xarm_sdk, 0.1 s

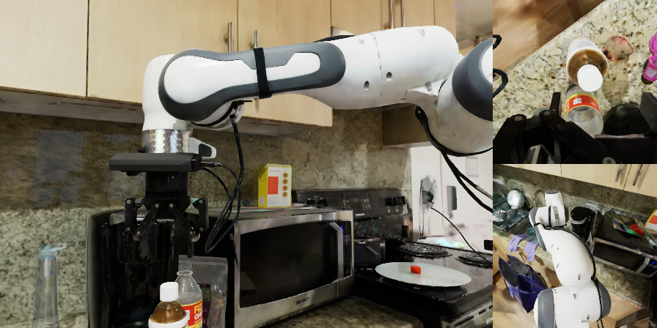R 708 98 257, 1 -1 -100, 90 44 0, 79. Camera 316 530 390, 47 -88 5, -88 -47 -1
arm.set_servo_cartesian([708.3, 98.2, 257.0, 180.0, 0.8, 115.9])
arm.set_gripper_position(767)

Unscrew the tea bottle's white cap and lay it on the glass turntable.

arm.set_servo_cartesian([704.4, 97.2, 245.4, 180.4, 0.7, 115.9])
arm.set_gripper_position(769)
